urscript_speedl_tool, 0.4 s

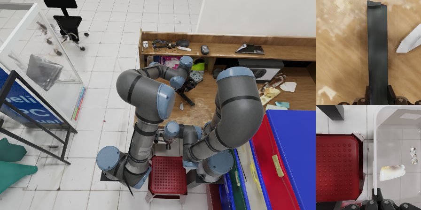R 85 1087 365, 0 100 10, 2 -10 99, 3. L 190 990 706, 4 100 -1, -77 3 -64, 27. Camera 1034, 2 86 52, 100 -2 0

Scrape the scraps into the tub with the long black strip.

speedl(in_tool([0.000, 0.000, 0.000, 0.00, 0.00, 0.00]), a=5) # right
rq_move(255) # right
speedl(in_tool([0.001, 0.001, 0.002, 0.00, 0.00, 0.00]), a=5) # left
rq_move(255) # left
